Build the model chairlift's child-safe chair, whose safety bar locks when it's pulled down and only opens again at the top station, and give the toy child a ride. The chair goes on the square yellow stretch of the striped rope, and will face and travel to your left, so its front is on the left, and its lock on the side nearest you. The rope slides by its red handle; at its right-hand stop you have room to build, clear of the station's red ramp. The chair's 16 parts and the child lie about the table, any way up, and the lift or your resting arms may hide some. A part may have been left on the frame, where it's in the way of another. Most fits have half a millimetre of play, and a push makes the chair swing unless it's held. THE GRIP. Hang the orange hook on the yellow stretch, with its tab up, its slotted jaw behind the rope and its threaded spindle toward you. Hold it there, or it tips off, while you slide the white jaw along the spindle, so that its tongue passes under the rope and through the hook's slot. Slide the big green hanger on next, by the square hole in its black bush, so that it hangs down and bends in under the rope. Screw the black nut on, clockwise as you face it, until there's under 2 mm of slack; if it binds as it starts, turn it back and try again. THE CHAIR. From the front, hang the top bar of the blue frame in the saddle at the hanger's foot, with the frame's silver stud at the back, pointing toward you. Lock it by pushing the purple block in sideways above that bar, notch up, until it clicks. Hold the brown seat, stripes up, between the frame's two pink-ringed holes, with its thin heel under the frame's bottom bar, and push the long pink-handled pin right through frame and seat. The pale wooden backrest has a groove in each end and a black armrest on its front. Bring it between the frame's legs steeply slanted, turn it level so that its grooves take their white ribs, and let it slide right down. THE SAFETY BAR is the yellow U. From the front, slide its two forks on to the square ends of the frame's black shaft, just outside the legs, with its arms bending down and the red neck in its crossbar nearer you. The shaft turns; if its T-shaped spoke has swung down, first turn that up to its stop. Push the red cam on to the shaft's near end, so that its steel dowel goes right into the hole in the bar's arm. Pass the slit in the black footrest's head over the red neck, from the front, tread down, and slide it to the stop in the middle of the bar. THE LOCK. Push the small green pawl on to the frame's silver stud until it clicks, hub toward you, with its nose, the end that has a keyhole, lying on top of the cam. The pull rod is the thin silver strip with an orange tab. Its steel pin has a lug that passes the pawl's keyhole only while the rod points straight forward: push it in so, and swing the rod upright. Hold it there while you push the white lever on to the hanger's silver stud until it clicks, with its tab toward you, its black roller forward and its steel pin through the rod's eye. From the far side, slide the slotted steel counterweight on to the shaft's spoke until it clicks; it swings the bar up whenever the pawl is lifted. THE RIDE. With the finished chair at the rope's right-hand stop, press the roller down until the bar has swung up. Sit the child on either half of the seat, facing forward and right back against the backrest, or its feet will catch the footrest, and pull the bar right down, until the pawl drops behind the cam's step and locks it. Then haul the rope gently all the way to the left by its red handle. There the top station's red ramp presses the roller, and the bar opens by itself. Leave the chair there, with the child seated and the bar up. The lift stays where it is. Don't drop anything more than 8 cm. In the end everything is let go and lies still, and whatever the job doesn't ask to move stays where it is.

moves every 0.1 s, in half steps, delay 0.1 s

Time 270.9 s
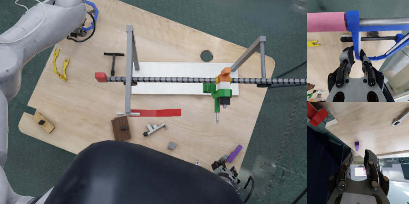C581 R563759240531586539422500563034e515683144 L431763362490598517525486596014e413653292

L496462501
L499446504
L502462506e483470507
L502484506e500484506
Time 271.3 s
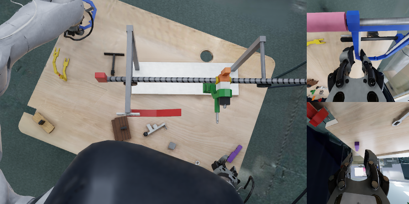C581 R563759240531586539422500563034e515683144 L431756362490598517524486596014e409650292

L496498501
hold
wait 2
R506516498498498501500
R510534497
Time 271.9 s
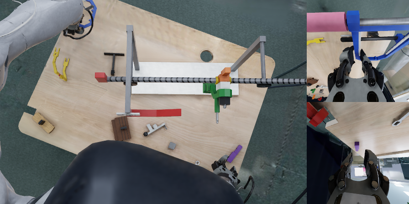C581 R563760240531587539422499563034e516684145 L431756362490598517525486596014e409648293

R517540502
R516538506
R515530510
R511526512
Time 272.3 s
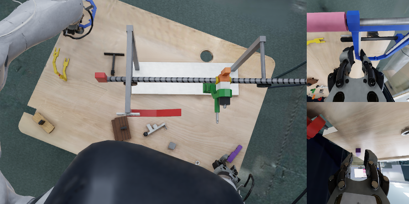C581 R565768241531587538422500563034e518686147 L431756362490598517525486596014e409648293

R508514506498498501466
R505504503498498501466
R504500501500500500479
R502500499502500499486
